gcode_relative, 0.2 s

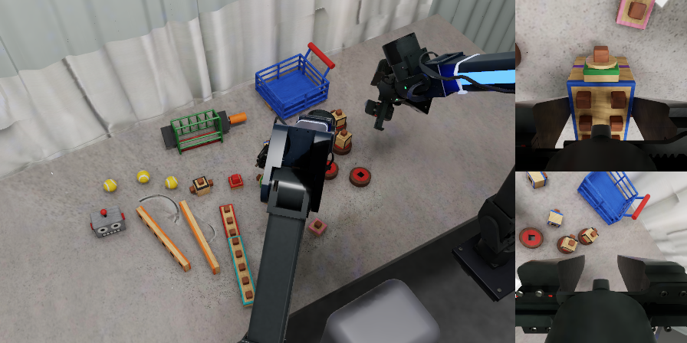R 406 -269 219, 63 -8 -77, 54 -66 51, 45. L 366 -45 54, 21 12 -97, -51 86 -1, 63. Camera -169 354 1037, 51 -29 -81, -51 -86 -1

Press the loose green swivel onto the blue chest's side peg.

T1 G91 G1 X0.0 Y0.0 Z0.0 A0.0 B0.0 C0.0 S45.7
T2 G91 G1 X0.0 Y0.0 Z0.0 A0.0 B0.0 C0.0 S22.5
